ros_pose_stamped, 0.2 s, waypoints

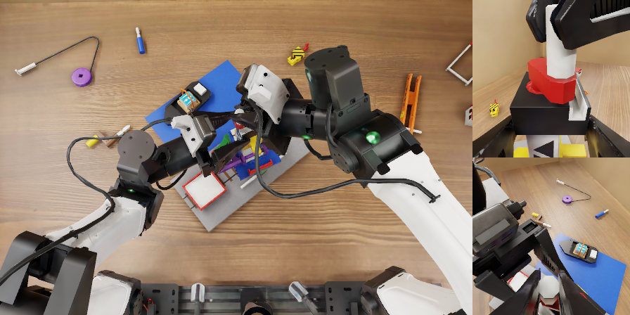R 297 20 295, 31 80 -51, 93 -36 0, 15. L 300 26 222, 42 -91 -2, -91 -42 2, 51. Camera 29 21 890, 31 1 -95, -1 -100 -1
right_pose: {position: {x: 0.2974, y: 0.0201, z: 0.2954}, orientation: {x: -0.717, y: -0.490, z: -0.410, w: 0.279}}
right_gripper: {position: 0.0150}
left_pose: {position: {x: 0.2997, y: 0.0264, z: 0.2223}, orientation: {x: 0.606, y: -0.377, z: 0.587, w: 0.383}}
left_gripper: {position: 0.0514}

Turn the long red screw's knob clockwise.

right_pose: {position: {x: 0.3044, y: 0.0267, z: 0.2954}, orientation: {x: -0.717, y: -0.489, z: -0.409, w: 0.281}}
right_gripper: {position: 0.0114}
left_pose: {position: {x: 0.2990, y: 0.0245, z: 0.2233}, orientation: {x: 0.603, y: -0.381, z: 0.586, w: 0.385}}
left_gripper: {position: 0.0457}
